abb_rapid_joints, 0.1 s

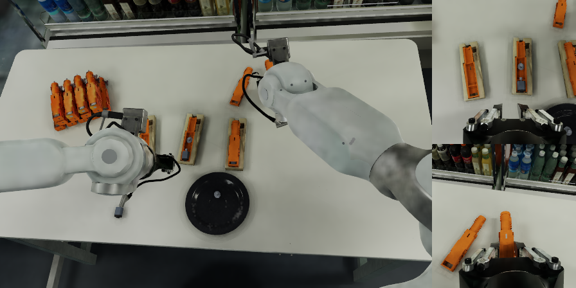R joints 19 52 -75 71 109 -26 26, 725 -209 46, 61 9 -79, 16 -99 1, 25. L joints -24 -61 74 -105 -147 10 -69, 480 41 68, 34 -3 -94, -7 -100 0, 27. Camera 154 -205 872, 42 15 -90, 6 -99 -13
T_ROB_R: MoveAbsJ [18.7,51.5,-74.7,71.2,109.3,-25.5,26.2], vmax, fine, tool0;
T_ROB_R: g_MoveTo 25.5;
T_ROB_L: MoveAbsJ [-23.8,-60.5,74.1,-105.3,-146.8,10.0,-69.2], vmax, fine, tool0;
T_ROB_L: g_MoveTo 27.1;

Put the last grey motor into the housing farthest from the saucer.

T_ROB_R: MoveAbsJ [18.5,51.0,-72.0,86.1,117.2,-20.3,44.4], vmax, fine, tool0;
T_ROB_R: g_MoveTo 11.6;
T_ROB_L: MoveAbsJ [-24.4,-50.9,75.8,-117.1,-144.6,7.3,-70.2], vmax, fine, tool0;
T_ROB_L: g_MoveTo 33.4;
